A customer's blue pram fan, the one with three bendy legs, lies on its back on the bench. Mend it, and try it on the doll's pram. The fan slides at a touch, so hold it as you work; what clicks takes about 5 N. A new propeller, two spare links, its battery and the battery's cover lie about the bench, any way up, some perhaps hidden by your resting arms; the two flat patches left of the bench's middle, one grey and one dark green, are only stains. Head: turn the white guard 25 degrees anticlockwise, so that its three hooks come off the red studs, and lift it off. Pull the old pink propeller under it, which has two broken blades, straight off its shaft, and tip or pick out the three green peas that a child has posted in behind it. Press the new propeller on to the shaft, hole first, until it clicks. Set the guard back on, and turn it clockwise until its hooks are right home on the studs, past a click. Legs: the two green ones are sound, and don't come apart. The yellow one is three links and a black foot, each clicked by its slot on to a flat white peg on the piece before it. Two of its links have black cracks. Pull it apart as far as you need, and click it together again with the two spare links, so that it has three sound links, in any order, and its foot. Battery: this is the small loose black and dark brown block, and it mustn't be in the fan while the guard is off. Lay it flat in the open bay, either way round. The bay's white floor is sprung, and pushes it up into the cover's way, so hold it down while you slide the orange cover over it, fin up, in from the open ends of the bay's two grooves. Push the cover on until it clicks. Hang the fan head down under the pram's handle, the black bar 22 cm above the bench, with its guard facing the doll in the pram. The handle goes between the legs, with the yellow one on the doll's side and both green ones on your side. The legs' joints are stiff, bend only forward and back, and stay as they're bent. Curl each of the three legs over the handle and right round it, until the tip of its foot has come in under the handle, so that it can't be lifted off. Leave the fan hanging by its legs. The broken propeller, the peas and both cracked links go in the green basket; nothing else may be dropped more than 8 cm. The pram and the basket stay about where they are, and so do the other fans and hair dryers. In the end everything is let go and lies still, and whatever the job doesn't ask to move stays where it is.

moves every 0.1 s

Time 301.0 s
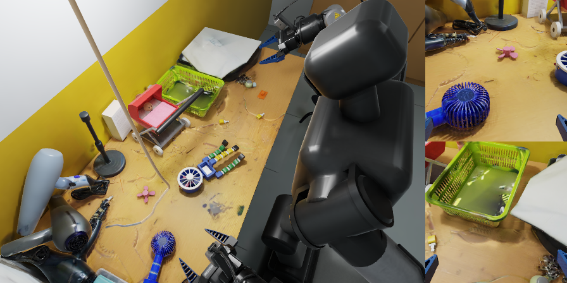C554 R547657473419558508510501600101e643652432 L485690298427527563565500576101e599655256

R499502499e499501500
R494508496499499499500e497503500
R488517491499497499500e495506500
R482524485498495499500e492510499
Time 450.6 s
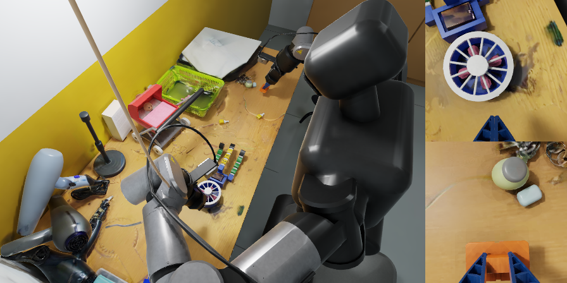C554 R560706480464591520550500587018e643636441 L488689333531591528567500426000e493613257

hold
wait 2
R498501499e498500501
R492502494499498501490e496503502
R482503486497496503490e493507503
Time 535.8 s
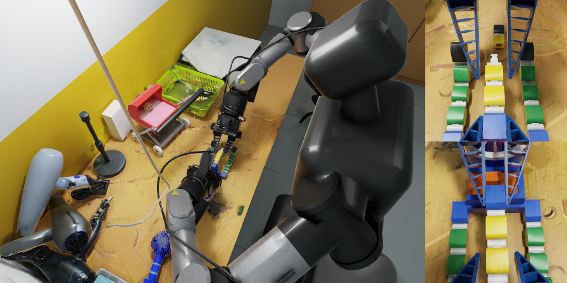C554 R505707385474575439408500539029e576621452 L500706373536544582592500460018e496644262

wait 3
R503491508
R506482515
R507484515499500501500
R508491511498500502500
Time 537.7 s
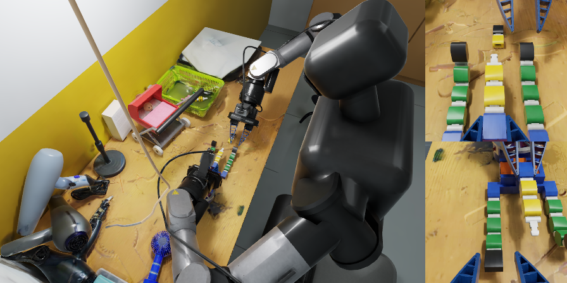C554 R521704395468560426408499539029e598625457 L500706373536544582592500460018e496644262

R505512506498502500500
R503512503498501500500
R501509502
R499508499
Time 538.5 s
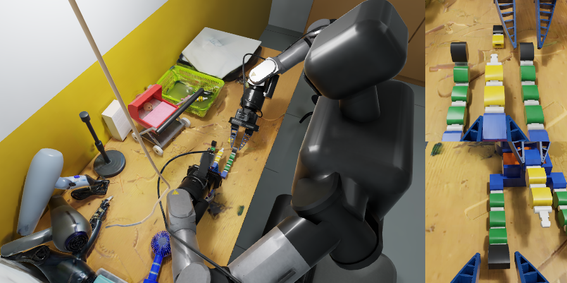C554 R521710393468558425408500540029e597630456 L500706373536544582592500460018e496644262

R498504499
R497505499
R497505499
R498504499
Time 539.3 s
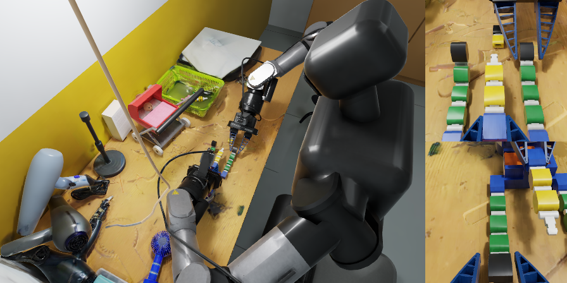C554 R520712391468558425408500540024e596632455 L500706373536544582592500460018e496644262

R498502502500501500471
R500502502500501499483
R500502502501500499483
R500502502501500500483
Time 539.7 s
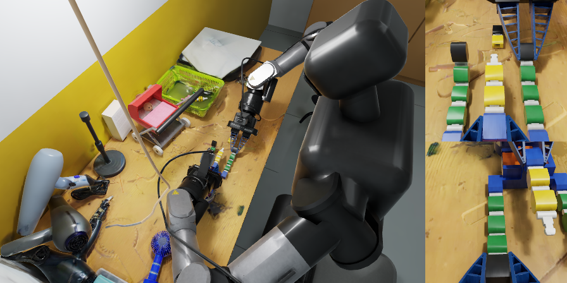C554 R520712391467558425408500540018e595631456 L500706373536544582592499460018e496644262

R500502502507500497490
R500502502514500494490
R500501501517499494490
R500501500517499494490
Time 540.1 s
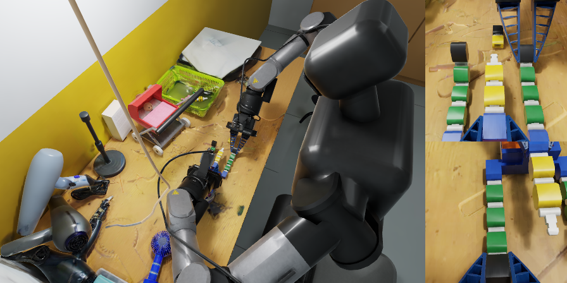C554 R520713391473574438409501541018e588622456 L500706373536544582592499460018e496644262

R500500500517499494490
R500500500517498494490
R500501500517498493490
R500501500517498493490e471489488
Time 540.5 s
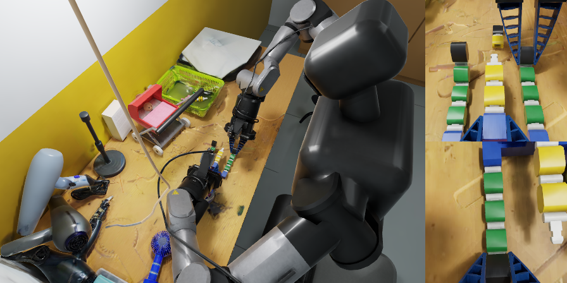C554 R520713391481589458409501542018e575611452 L500706373536544582592499460018e496644262

R500501499517498494490e474498487
R500502499516499493490
R500502498516498493490
R499503498517499493490
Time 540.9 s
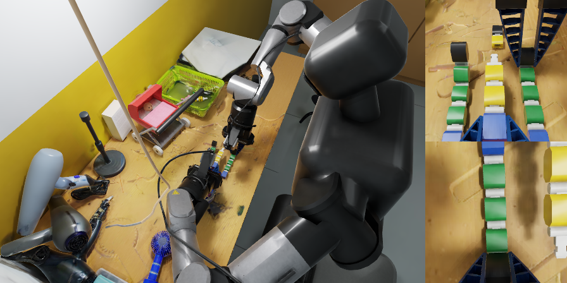C554 R520714391492598481409500541018e563609445 L501706373536544582592499460018e496644262

R499502499510499496490e482507488
Re498510500
hold
hold
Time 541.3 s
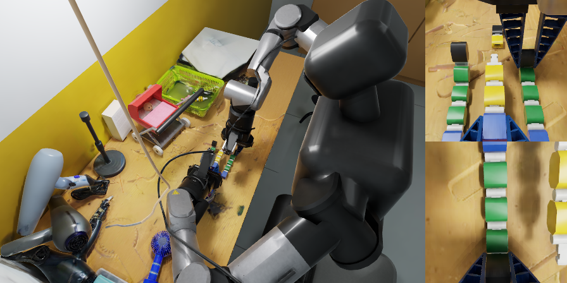C554 R520714391494599486408500540018e559611443 L501706373536544582592500460018e496644262

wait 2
R499501500499501500514
R499501500499501500512
R499501500500501500509
R498500502
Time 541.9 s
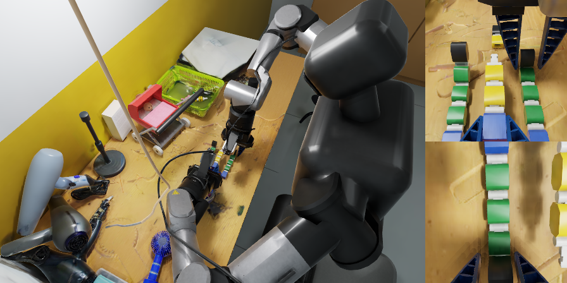C554 R520714390494599485408500540028e560611443 L501706373536544582592499460018e496644262

R499500501
hold
R500486503
R501473505
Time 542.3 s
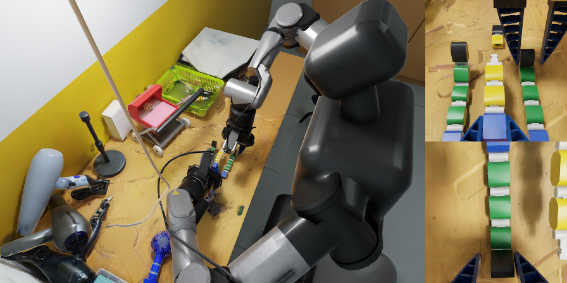C554 R521711391495599486409501541028e561609443 L500706373536544582592499460018e496644262

R493470507498500502500
R488473508497500502500
R486484509
R482494509499501502500
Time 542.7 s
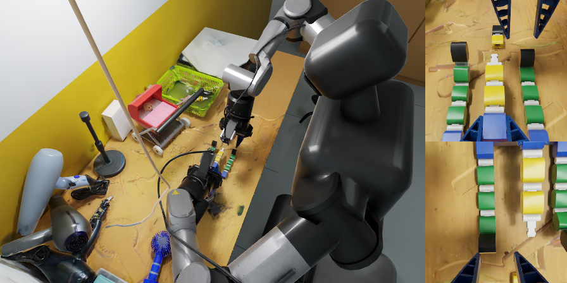C554 R517702393493598482408501539028e564605445 L500706373536544582592499460018e496644262

R484499508498501502500
R484500507498502501500
R484499508498502501500
R484499507498501501500
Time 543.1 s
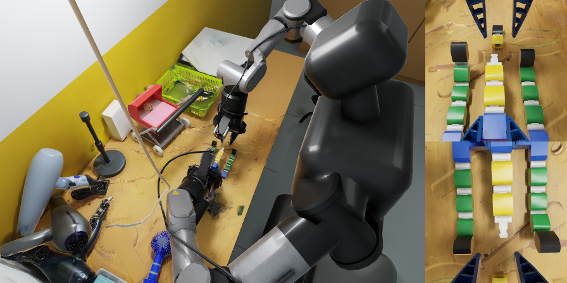C554 R511702395492597479408501540028e564606445 L500706373536544582592499460018e496644262

R485500506498501501500
R490500504
R490501504499501501500
R487501505498500501500
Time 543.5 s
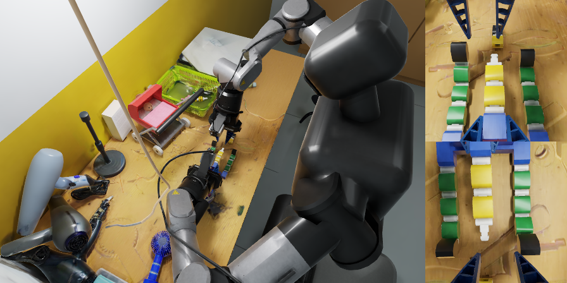C554 R507702397491597477408500540028e563607445 L500706373536544582592499460018e496644262

R485501506498501501500
R484501506498502501500
R485502506498501501500
R491501505
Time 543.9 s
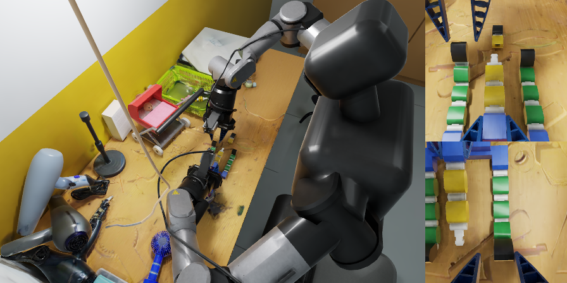C554 R502702398489596474408500540028e562610444 L500706373536544582592499460018e496644262

R496505502
R497509499
R498511499
R498510500
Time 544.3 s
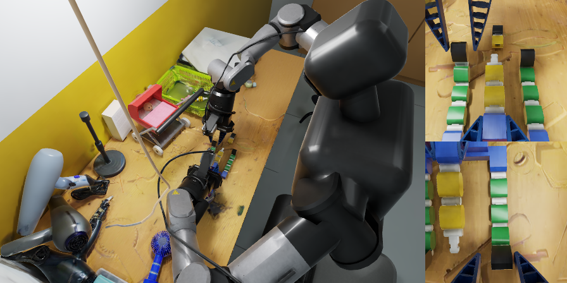C554 R501705397489596474408500540028e561611444 L500706373536544582592499460018e496644262

R498509500
R498508500
R498508501
R498506502
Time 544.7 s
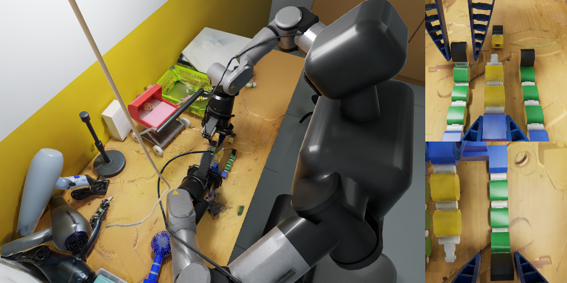C554 R501708397489596474408500540028e560613443 L500706373536544582592499460018e496644262

R499503502500501500472
R499501502500501500471
R500501501500501500483
R500501501500501500483
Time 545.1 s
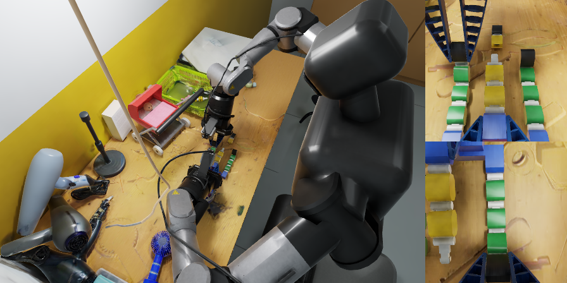C554 R500708397488596474409500540018e560613443 L501706373536544582592499460018e496644262

R501501501500500500483
R502503502
R502504503501500499490
R502504503
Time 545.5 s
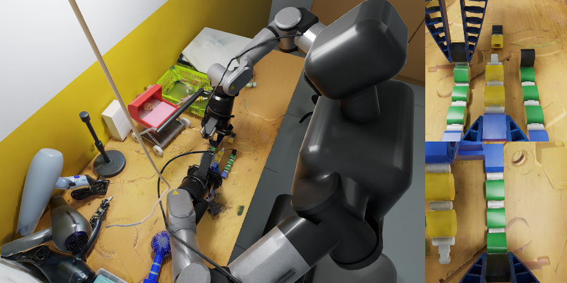C554 R500709397488596474409500540018e560613443 L501706373536544582592499460018e496644262

R502505504
R503506505
R503506505
R503508505
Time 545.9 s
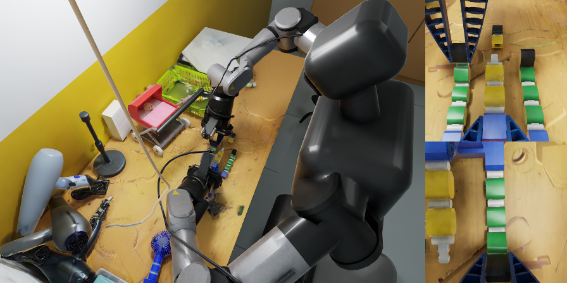C554 R500709397488596474408500540018e560614443 L501706373536544582592499460018e496644262

R503509505502501499490
R503508504
R503507503
R503507503501500499490
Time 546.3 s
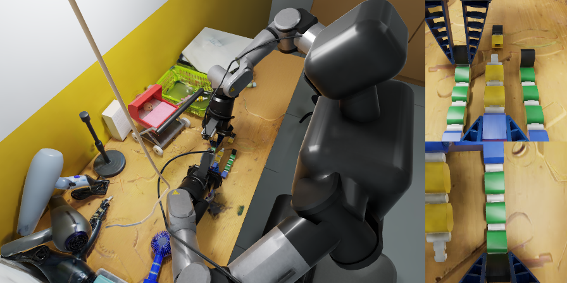C554 R501711398489596476409499541018e560614443 L501706373536544582592499460018e496644262

R503507502
R502507502
R502508502501500498490
R502508501
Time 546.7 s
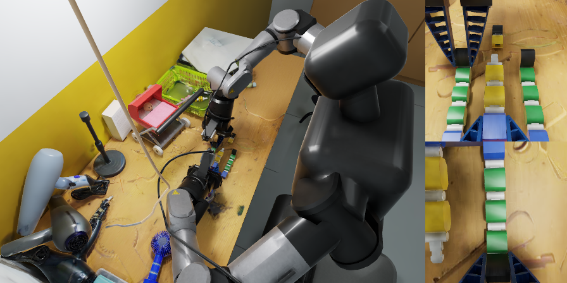C554 R501713399490597477408500540018e559615442 L500706373536544582592499460018e496644262

R502505501
R502504501
R502503501
R502503501
R502503501
R502503501
R502503501
R502503501
R502503501501500500515
R502503501501500500515
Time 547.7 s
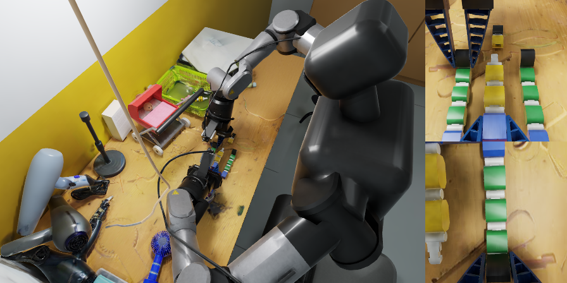C554 R501714399490597477409500540025e559615442 L500706373536544582592499460018e496644262

R502502500500500499512
hold
hold
R499500502
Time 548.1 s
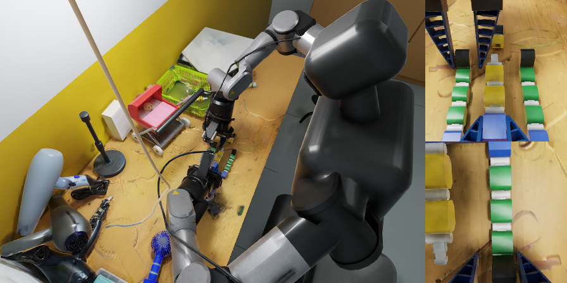C554 R502714399491597477408501540032e559615442 L500706373536544582592499460018e496644262

R499500502
R500487505
R501474508
R500467508
R501467507
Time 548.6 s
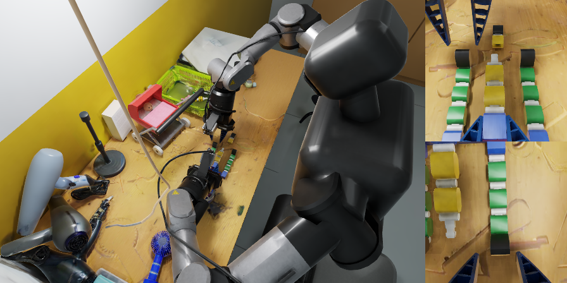C554 R502704401491597477409501541032e561611444 L500706373536544582592499460018e496644262

R500480504
R499493501
hold
hold
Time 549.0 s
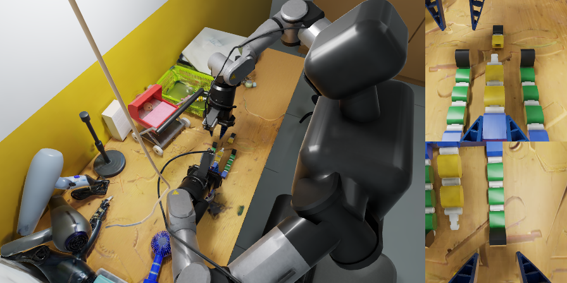C554 R502701402490597477409500541032e563608445 L500706373536544582592499460018e496644262

hold
R501501499499500500500e502502502
R505504497495499500500e508508506
R511508494490498500500e515516511
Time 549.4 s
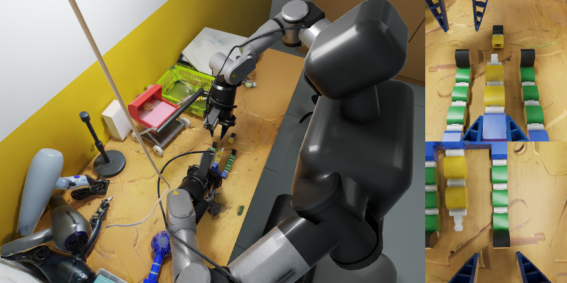C554 R503702401490596472408502539032e565611446 L500706373536544582592499460018e496644262

R515510494486499500500e523523515
R518511497483500501500e530527517
R518510502483501503500e537528517
R518510509484503505500e541526515
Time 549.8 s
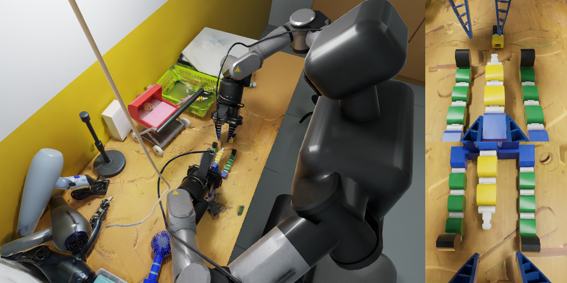C554 R510705400487586451407507535032e577620453 L500706373536544582592499460018e496644262

R518509514486504506500e543521512
R519508520489505506500e542517509
R518506522492505507500e539512506
R516506521495504506500e533508504
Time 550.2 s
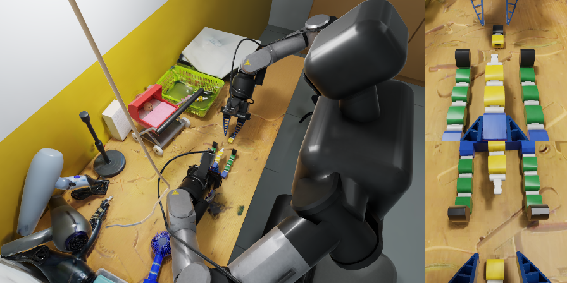C554 R517707408476576440408502539032e593626456 L500706373536544582592499460018e496644262

R513505517497503504500e524505502
R508503511498503502500e515502501
R503502506e506501500
R501501503
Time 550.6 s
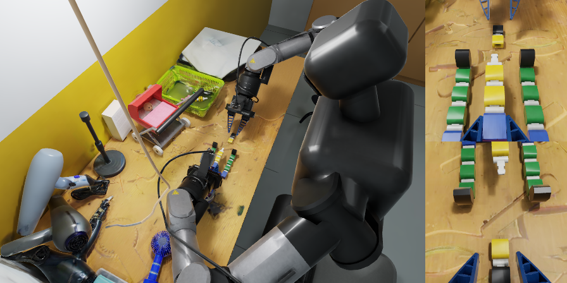C554 R520708411472574438409500541032e599628457 L500706373536544582592499460018e496644262

hold
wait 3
R498504500
R498507498
R498509497
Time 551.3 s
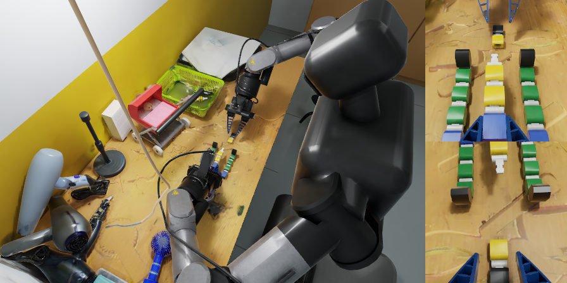C554 R519709411472574439409500541032e598628456 L500706373536544582592499460018e496644262

R498509497
R498508498
R499507498
R499506498
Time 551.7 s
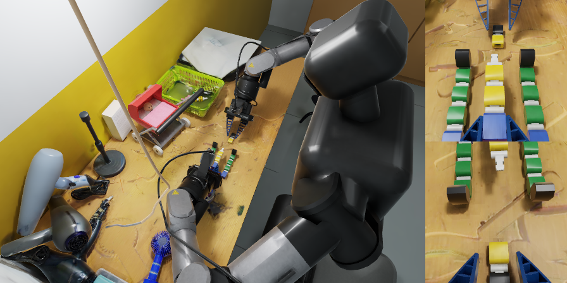C554 R519711410472574439409500541032e597630456 L500706373536544582592499460018e496644262

R499506498
R499506499
R499506499
R499506499
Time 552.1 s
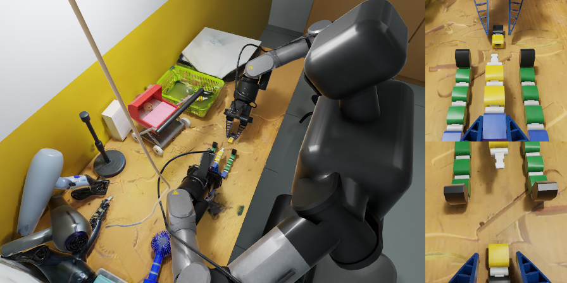C554 R518713409472574439409500541032e597631456 L500706373536544582592499460018e496644262

R499506499
R499506499
R498506498
R498506498
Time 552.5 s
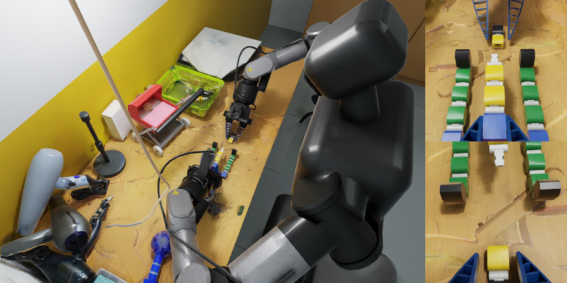C554 R518715408472574439409500541032e596633455 L500706373536544582592499460018e496644262

R499505499
R499505499
R499504499500501500468
R500502500500501500468
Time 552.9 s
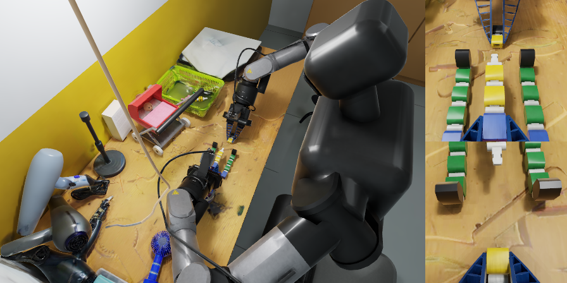C554 R517716408471574439409500542018e596633455 L500706373536544582592499460018e496644262

R501501500500500499482
R501502500500500499483
R501502500500500500483
hold
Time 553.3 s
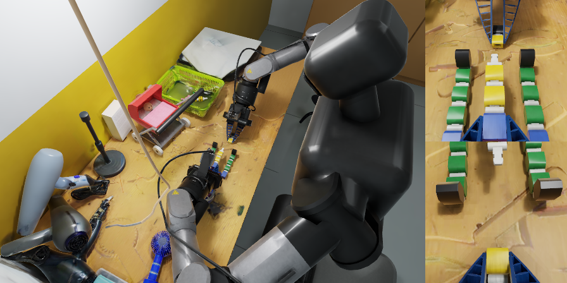C554 R517716408472574439409500542018e596633455 L500706373536544582592499460018e496644262

hold
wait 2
R500486500
R500471500
R498477499
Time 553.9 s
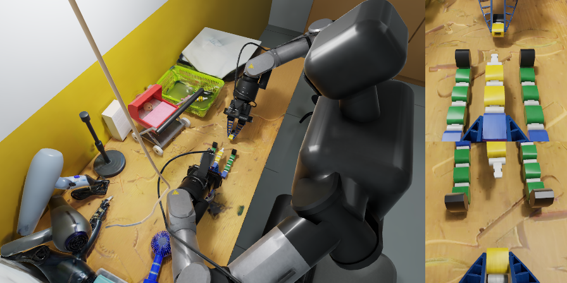C554 R517710408472574439409500543018e597630456 L500706373536544582592499460018e496644262

R499493499
R501500498
hold
hold
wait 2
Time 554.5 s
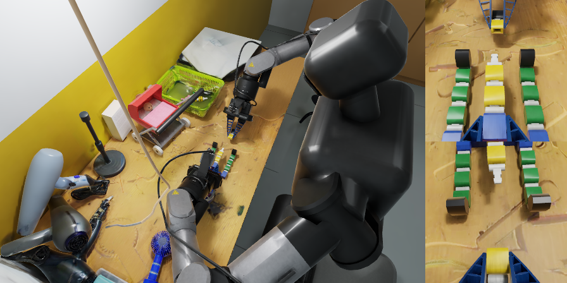C554 R517709408472574439409500542018e596630456 L500706373536544582592499460018e496644262

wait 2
R494498490499499501490e495504499
R484496472495498502490e486512496
R480493465494498503490e484514495
R488496483497499502490e491508497
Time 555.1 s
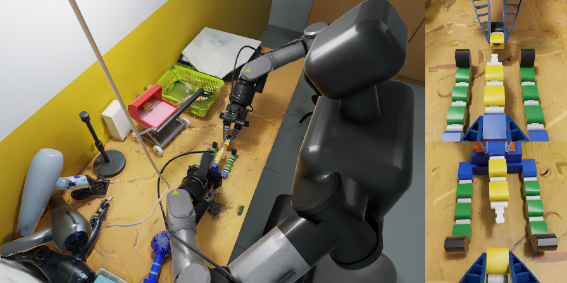C554 R513708399472570434408500540018e593633455 L500706373536544582592499460018e496644262

R496498497
R498500501
R498500501
R498500501
R498500501
R498500501
R498500501
R498500502
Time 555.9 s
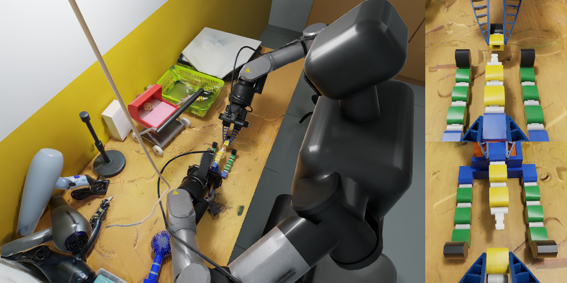C554 R512708398471569434408500540018e592633455 L500706373536544582592499460018e496644262

R498500501
R499500500
R500499500
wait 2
R499499498501499500490
R497498496501498500490
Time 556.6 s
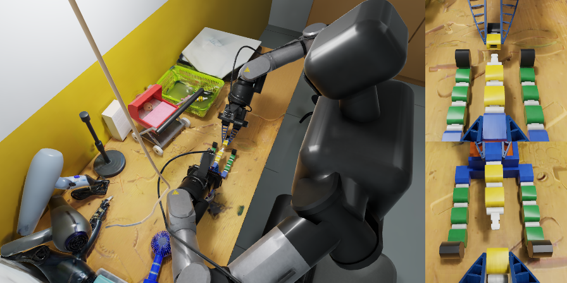C554 R511707398472570434408500539018e592633455 L500706373536544582592499460018e496644262

R497498493501497500490
R497498493502497499490
R497499494
R496499493
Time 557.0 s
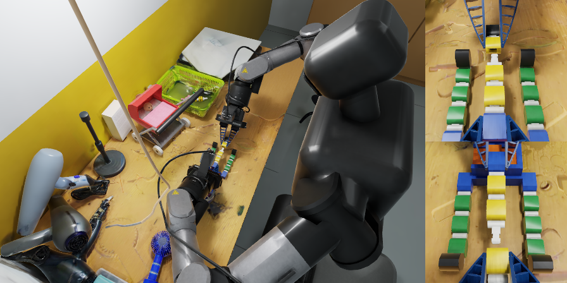C554 R510707395474571435407500537018e589633454 L500706373536544582592499460018e496644262

R498500493
R498500493
R499500493
R499498492
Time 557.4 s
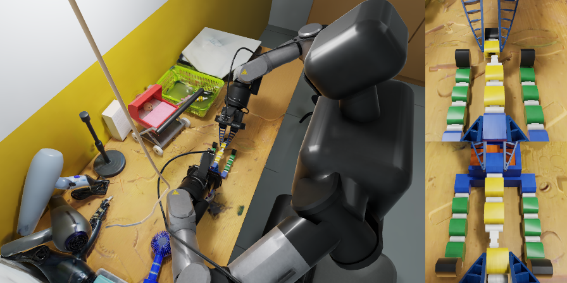C554 R509707395474572436407500537018e587633454 L500706373536544582592499460018e496644262

R499497491
R498497489
R498496488500500500490
R498495487
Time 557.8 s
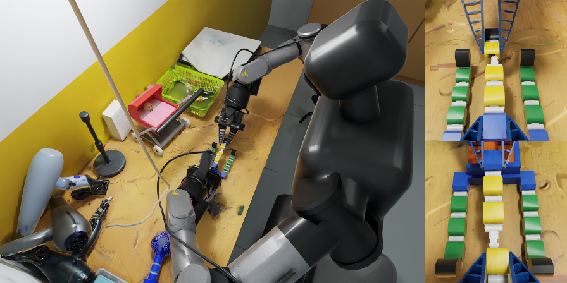C554 R509708394474574438408500538018e587633454 L500706373536545582592500460018e496643262

R498494486 L502500501
R500500500500500500490 L502500502
L502500502
L502500502
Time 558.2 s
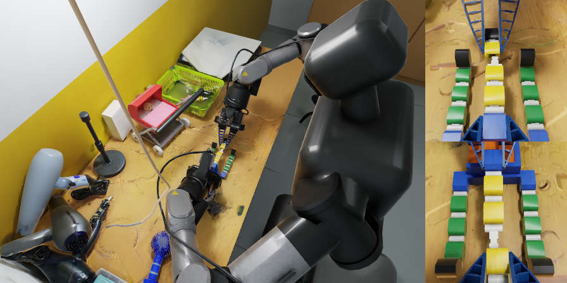C554 R509708394474574438408500538018e587632454 L500706373536545582592500460018e496643262

L502500501
L502500501
R500500500 L502500502
R501500502 L502500502
R502500503 L502500501
R502500504 L502500501
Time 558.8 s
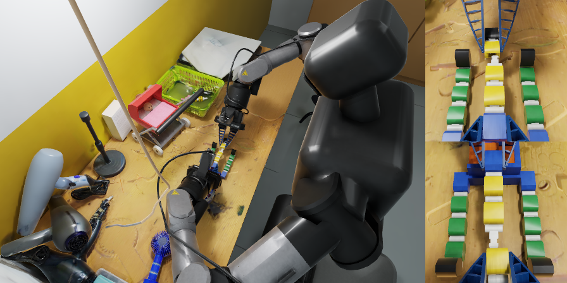C554 R509707395474574437408500538018e587632454 L500706373536544582592500460018e496644262

R503501506
R502501507
R502501506
R502501505
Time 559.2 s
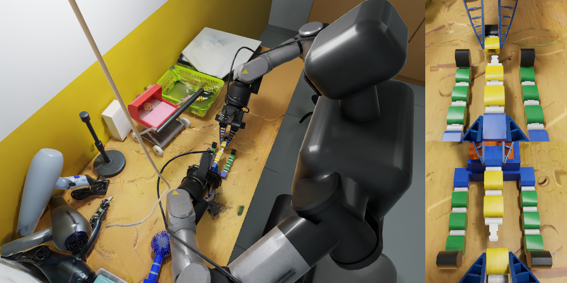C554 R510707396474574437407500538018e588632454 L500706373536544582592500460018e496644262

R502502504
R501501503
hold
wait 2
R500501499497500501490
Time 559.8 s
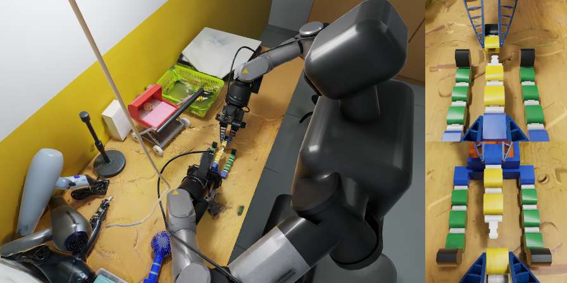C554 R510707397474573437407500538018e589632454 L500706373536544582592500460018e496644262

R500502497494500503490
R501503496493501503490
R501502496493501503490
R500502498496500502490
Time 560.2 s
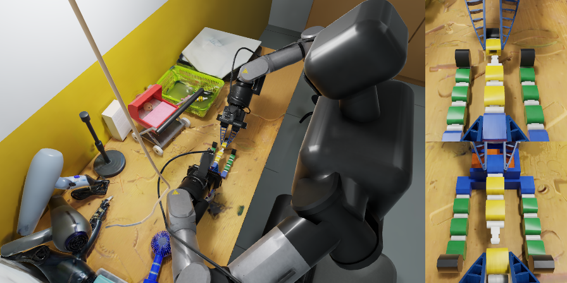C554 R510708396470566431408498538018e591636454 L500706373536544582592500460018e496644262

R500502499
R499500496
R498499493
R498498491
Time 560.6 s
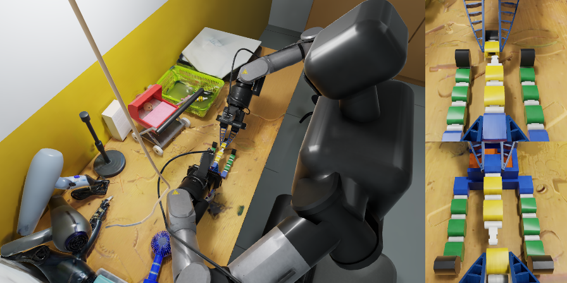C554 R509708395470566431408499539018e591636454 L500706373536544582592500460018e496644262

R498498489
R499499492
R499497491500500500490
R498495489501500499490
